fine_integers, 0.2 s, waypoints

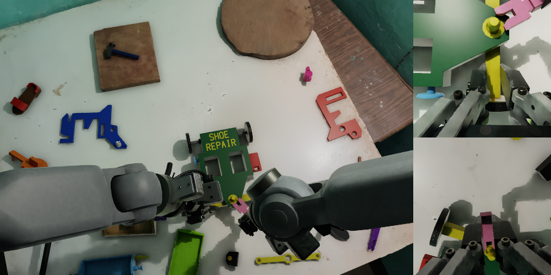R 308 49 54, 9 7 -99, -71 71 -1, 13. L 334 129 33, 13 -49 -86, -97 -26 1, 16. Camera 183 140 922, 33 2 -94, 6 -100 0
30758,4864,5445,-11613,27954,508,1323,33425,12903,3286,21906,-16727,5882,1603

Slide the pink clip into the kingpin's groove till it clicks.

30823,5390,5376,-11609,28021,558,0,33400,12829,3288,21850,-16860,5894,0
